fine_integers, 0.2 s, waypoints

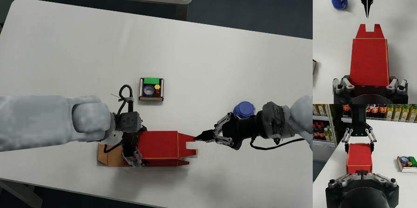R 468 -127 107, -8 84 -54, 100 9 -1, 1. L 452 -2 41, 4 -41 -91, -100 -9 -1, 79. Camera 104 -50 1204, 38 3 -92, 7 -100 0
46836,-12690,10713,-15334,-16692,-8272,137,45246,-169,4085,20765,-19098,4626,7911

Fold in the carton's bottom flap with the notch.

46182,-12834,10876,-15328,-16620,-8535,251,45059,-169,3991,20747,-19102,4490,7614
